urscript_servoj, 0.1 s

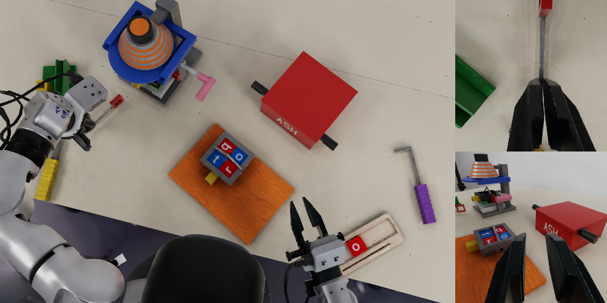R joints 30 -40 3 -34 31 -15 16, 206 -126 117, 85 52 0, 52 -85 1, 18. L joints -59 74 -58 22 -47 51 -37, 288 290 27, 22 -14 -97, -54 -84 1, 3. Camera 85 -28 911, 23 5 -97, 21 -98 0
servoj([0.5161, -0.6984, 0.0445, -0.5961, 0.5462, -0.2616, 0.2860]) # right
rq_move(200) # right
servoj([-1.0344, 1.2879, -1.0116, 0.3795, -0.8219, 0.8933, -0.6478]) # left
rq_move(246) # left

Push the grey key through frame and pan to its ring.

rq_move(198) # right
servoj([-1.0612, 1.3242, -1.0072, 0.3384, -0.8281, 0.9292, -0.6679]) # left
rq_move(255) # left
